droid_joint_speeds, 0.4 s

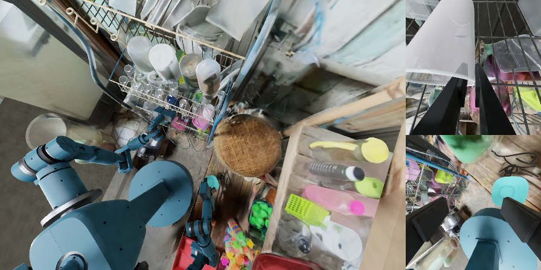R joints 126 -84 34 113 28 -98 -94, 406 -139 299, 32 34 -88, -23 -88 -42, 71. L joints -88 -100 105 -107 43 74 -44, 522 476 222, 60 40 -69, 55 -84 0, 9. Camera 495 24 1256, 9 12 -99, 80 -60 0

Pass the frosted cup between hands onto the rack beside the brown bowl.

[0.01, 0.00, -0.01, 0.00, 0.00, -0.02, 0.00, 0.43, 0.00, 0.00, 0.00, -0.01, -0.02, 0.01, 0.01, 0.53]
